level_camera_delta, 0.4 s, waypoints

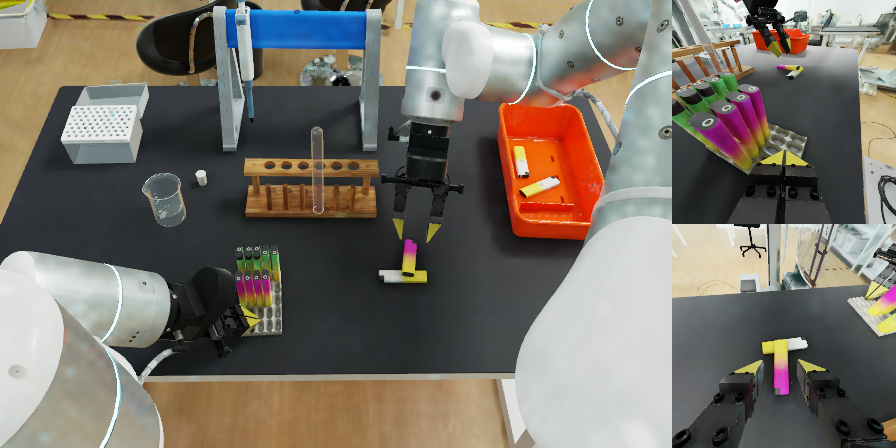R 144 804 634, -10 79 -61, -99 0 15, 42. L -124 839 481, 63 71 32, 44 1 -90, 0. Camera 859, 1 78 63, 100 -1 0

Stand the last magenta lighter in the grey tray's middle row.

R496536492500499498489
